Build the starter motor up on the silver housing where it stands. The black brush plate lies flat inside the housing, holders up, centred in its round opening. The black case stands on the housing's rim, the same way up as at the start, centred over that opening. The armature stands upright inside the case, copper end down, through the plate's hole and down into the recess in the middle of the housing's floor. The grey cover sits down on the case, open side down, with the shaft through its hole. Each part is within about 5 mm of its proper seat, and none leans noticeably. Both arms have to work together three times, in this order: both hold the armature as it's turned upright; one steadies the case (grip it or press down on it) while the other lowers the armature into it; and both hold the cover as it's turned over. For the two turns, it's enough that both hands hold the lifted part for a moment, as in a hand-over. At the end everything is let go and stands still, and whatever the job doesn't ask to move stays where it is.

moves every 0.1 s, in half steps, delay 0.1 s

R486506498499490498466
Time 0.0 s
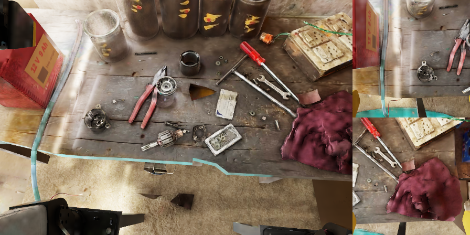C567 R585560299505588547600499492093 L432562310505590543599499490093

R470512495497482495466
R434528491493458489483
R405536484490440485500
R382540477491422481500
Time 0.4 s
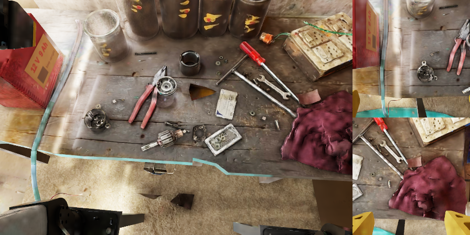C567 R578564298500590543600498504060 L432562310505590543599499490093

R371544476492412477500
R369548476491408474500
R369550478491406474500
R371552478491408474500
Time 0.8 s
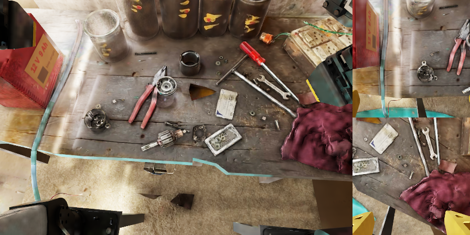C567 R553573293489594532583491556060 L432562310505590543599499490093

R372560483489408474500
R371566485485408473500
R371566485485406473500
R371564485487406475500
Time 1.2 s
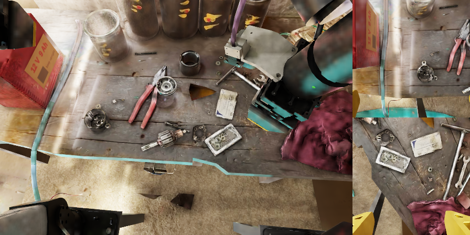C567 R530584289488598517544490589060 L432562310505590543599499490093

R369554484488406478500
R366546487491406481500
R366544487491404483500
R384550489491416483500
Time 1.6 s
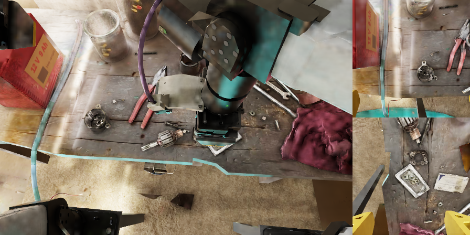C567 R511593286493600505502495600060 L432562310505590543599499490093

R404554492490426485500
R438558498491450487500
R459558505494466492500
R472560509497480495500
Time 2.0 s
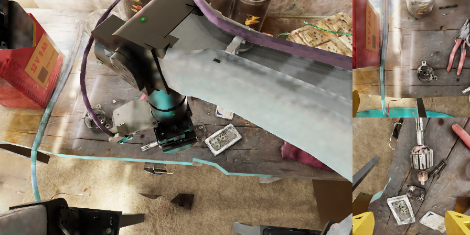C567 R495603286499600499468501595060 L432562310505590543599499490093

R476564512499488498500
R478570510499492498500
R483580508497494495500
R486570504495494494500
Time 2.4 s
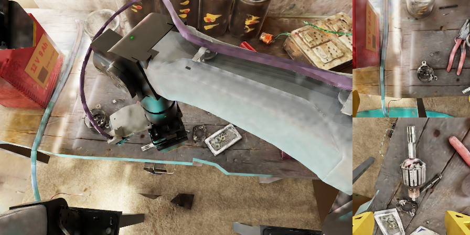C567 R491613289499600500464500593060 L432562310505590543599499490093

R489558501497494495500
R495538496497496495500
R500526492497496495500
R505520489496496493500
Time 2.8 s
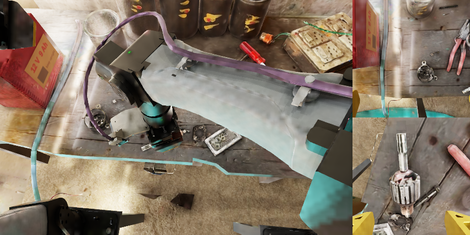C567 R488618291498600501464498593060 L432562310505590543599499490093

R508520486494496492500
R509520484494496492500
R509520484494496492500
R511520484493496489500
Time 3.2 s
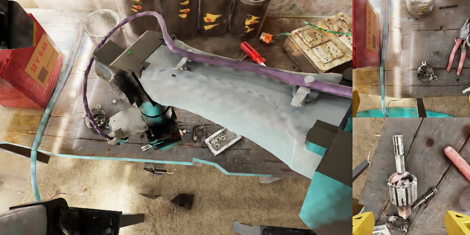C567 R488618291497600501464498593060 L432562310505590543599499490093

R511518484493496489500
R511518484493496489500
R511516484494496492500
R511514484494496492500
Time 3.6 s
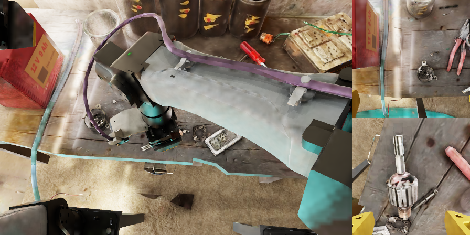C567 R488619291498600501464498593060 L432562310505590543599499490093

R510512486494496492500
R510512486494496492500
R510512486494496492500
R510512486494496492500
R510512486494496492500
R510510486494498492500
R512506489495498494500
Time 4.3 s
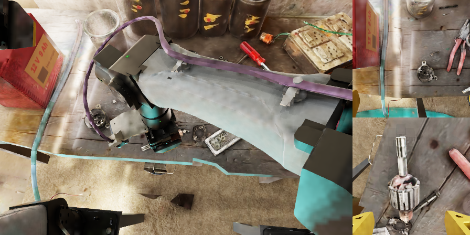C567 R488620290499600499462500593060 L432562310505590543599499490093

R509500492
R508500494
R507500496
R507500496
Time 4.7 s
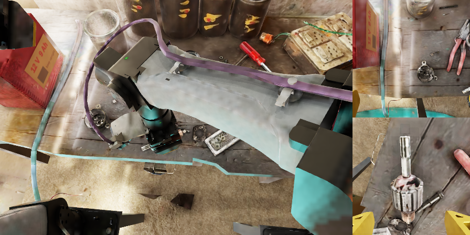C567 R488620290500600499462501592060 L432562310505590543599499490093

R507500496
R507498496
R507500496
R507500496
R507500496
R507500496
R507506496
R507512498
R505524497
R502534501
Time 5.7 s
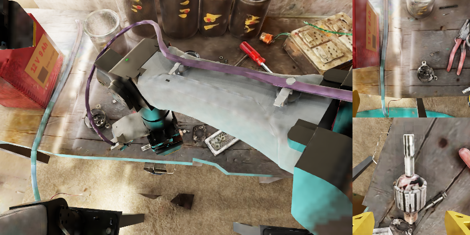C567 R489621289501600498461502592060 L432562310505590543599499490093

R497544503
R493550508
R490546512
R488542511505500506500
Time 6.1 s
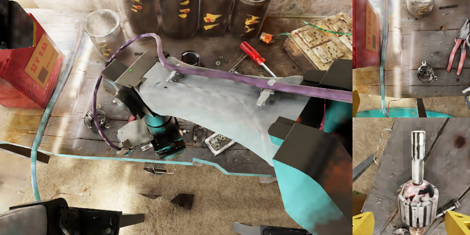C567 R491629288504600496461505592060 L432562310505590543599499490093

R488530513505500506500
R488524511505500506500
R488514511505500506500
R493508508505500506500
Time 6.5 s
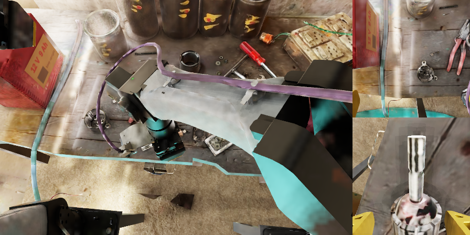C567 R490632288503600497461504592060 L432562310505590543599499490093

R493506508
R494504507
R493502508
R494502507
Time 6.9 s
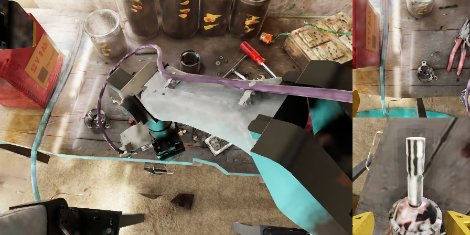C567 R490633288503600497461504592060 L432562310505590543599499490093

R494502507
R494502507
R494500507
R496500507
R494500507
R494500507
R496500507
R494500507
R494500507
R496500507
R494500507
R494500507
R494500507
R494500507
R494500507
R496500505
R497500503
hold
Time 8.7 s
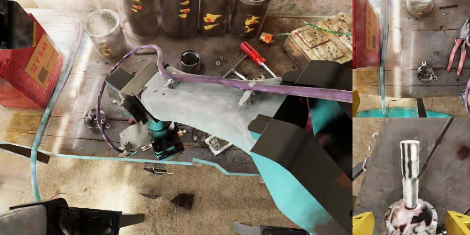C567 R489633289501600498461502592060 L432562310505590543599499490093

hold
hold
R499498502500500500460
R499498502500500500460
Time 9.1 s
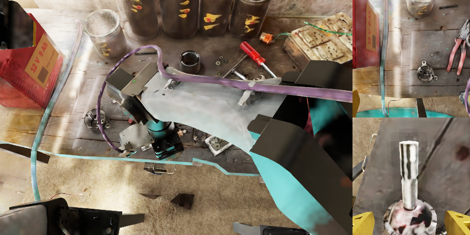C567 R489633289501600498461502592041 L432562310505590543599499490093

R499498502500500500460
R502498501500500500461
R502498501500500500461
R502498501500500500461
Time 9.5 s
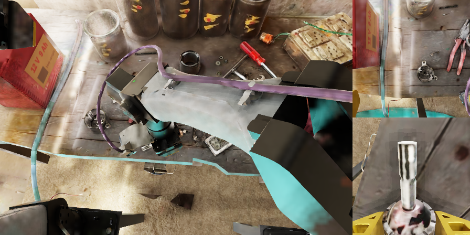C567 R489633289501600498461502592040 L432562310505590543599499490093

R500488500
R500476500
R502450501
R504424501
R527402500501508504490 L514508496498498499460
R545388503503516511490 L529516494494496500460
R592392498503528518490 L563538485488490499476
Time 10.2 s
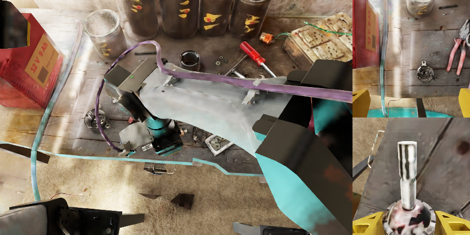C567 R491630289503600497461504592040 L434562310506590543599498489064

R633402496502540521490 L588552476484484499500
R657422490501548525490 L607566469481476501500
R652436493501552532490 L612566466481466501500
R641444496504552537490 L614568467483460501500
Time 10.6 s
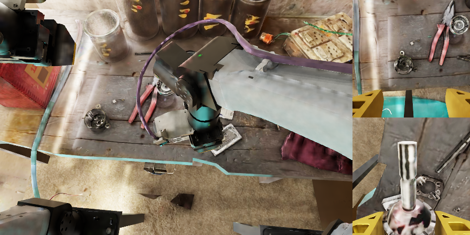C567 R514619287498600497480503598040 L452572306508595531599496487051

R634446500508550538490 L612574473480456503500
R631448501510546538490 L615584478478454504500
R632450499510542538490 L619588479476454503500
R624454497510536536490 L620588475476454503500
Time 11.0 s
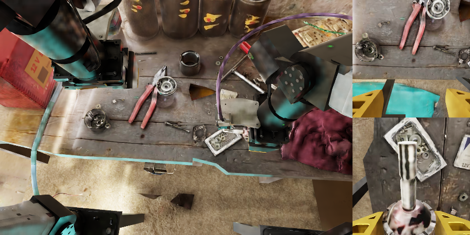C567 R542614287485599501512501599040 L474584300505598519600495498051

R615458490507532533490 L623584474479456502500
R577464485506518529490 L623582474479460502500
R546466485505508525490 L626574475480462498500
R508468488506498521490 L613566484483468495500
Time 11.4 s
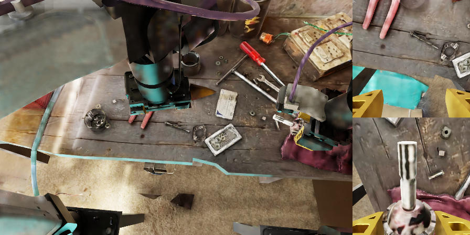C567 R564612287476597507535502594040 L494599295498600506599501513051

R488470492508496517490 L597564489485472494500
R480470496508496515490 L563564498491478495500
R484470499509498513490 L544564505495484496500
R484472497507500512490 L531566507497490497500
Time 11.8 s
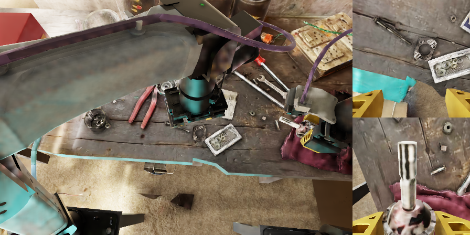C567 R565611286472596507533503594040 L509612295501600500597499524051

R486472498507500512490 L522576504496494499500
R486472498507500511490 L515580500495496503500
R485472500507502511490 L513574500494498505500
R485472500507502511490 L509554498495498503500
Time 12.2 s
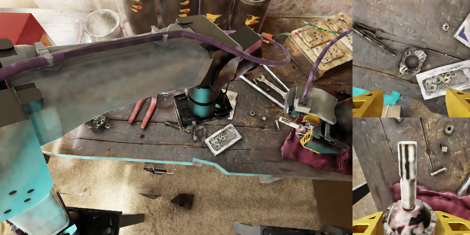C567 R565611286472596507533503594040 L512622297503600501597497526051

R485472500507502511490 L504540495495498503500
R485472500507502511490 L497526489494498505500
R485472500507502511490 L493520488494498507500
R485472500507502511490 L490520485491498508500
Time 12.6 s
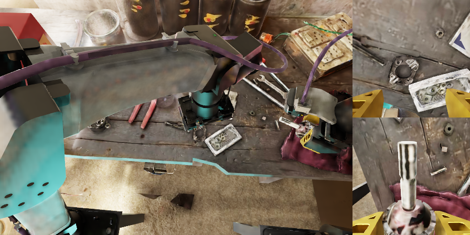C567 R565611286472596507533503594040 L514624298504600502597495526051

R487474500505502510490 L490520485491498508500
R493480502504502507490 L490518485491498508500
R497486503 L490518485493498508500
R500488506 L490516485493498508500
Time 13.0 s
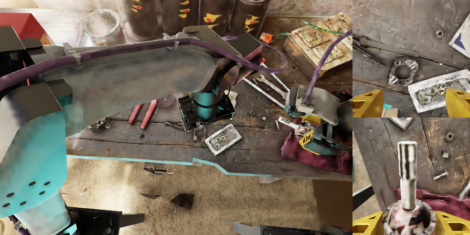C567 R563609285468594508533503594040 L514624298504600502596495526051

R500488508 L490516485493498508500
R502490509 L490516485493498508500
R502490509 L490516485493500508500
R502490509 L488516484493500508500
R502490509 L488516484493500508500
R502490509 L490516485493500508500
R502490509 L488516484493500508500
R502490509 L488516486493500508500
R500494506 L488516484493500508500
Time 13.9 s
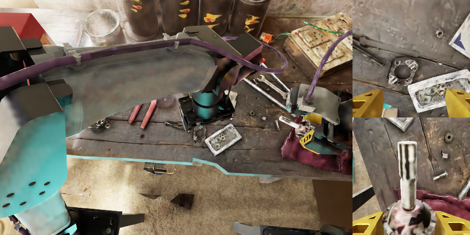C567 R563608285467594509533503594040 L514624298504600502596495526051

R499496502 L488516484493500508500
L488516484493500508500
L488516484493500508500
L488516484493500508500
L488516486493498508500
